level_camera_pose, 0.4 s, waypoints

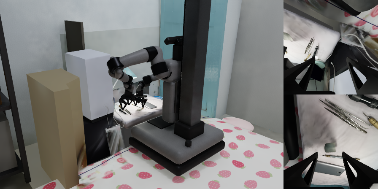R -19 784 1882, -1 100 0, -82 -1 57, 69. L -118 716 1711, -21 97 12, -43 2 -90, 89. Camera 894, 0 34 94, 100 0 0
R495696721499600500418499557069 L470679678479597512457502410089

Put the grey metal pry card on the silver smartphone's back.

R496704721499600500415499552070 L470679678479597511458502409090
